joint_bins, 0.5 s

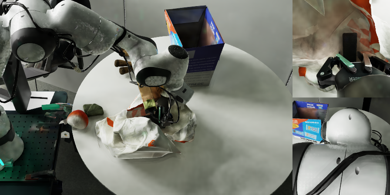R joints 5 28 6 -108 -4 129 -1, 585 107 28, -13 -3 -99, -25 97 0, 68. Camera 548 -777 1179, -1 65 -76, 100 3 1

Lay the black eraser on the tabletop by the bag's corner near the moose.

128 128 128 128 128 128 128 197
